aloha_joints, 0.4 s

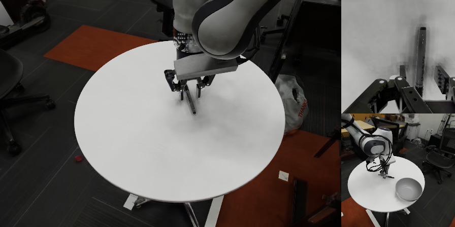R joints -5 41 1 -108 0 148 52, 624 -33 18, -2 3 -100, 83 55 0, 46. Camera 484 402 492, 27 -57 -78, -92 -39 -3
[-0.079, 0.710, 0.014, -1.876, -0.008, 2.587, 0.901, 0.52]

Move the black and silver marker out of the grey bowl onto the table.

[-0.078, 0.677, 0.015, -1.887, -0.007, 2.567, 0.901, 0.53]
